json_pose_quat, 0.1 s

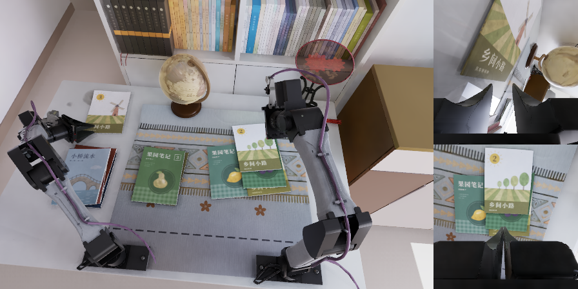R 368 -187 261, 57 13 -81, 23 -97 0, 0. L 470 508 36, 72 -49 -49, 42 -25 87, 29. Camera -100 -35 966, 50 2 -87, 7 -100 2
{"right": {"position": [0.368, -0.187, 0.261], "rotation": [0.033, -0.945, -0.110, -0.307], "gripper": 0.000}, "left": {"position": [0.470, 0.508, 0.036], "rotation": [0.450, 0.756, 0.417, 0.228], "gripper": 0.029}}

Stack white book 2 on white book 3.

{"right": {"position": [0.369, -0.187, 0.262], "rotation": [0.033, -0.945, -0.111, -0.307]}, "left": {"position": [0.463, 0.510, 0.019], "rotation": [0.411, 0.775, 0.426, 0.221], "gripper": 0.030}}
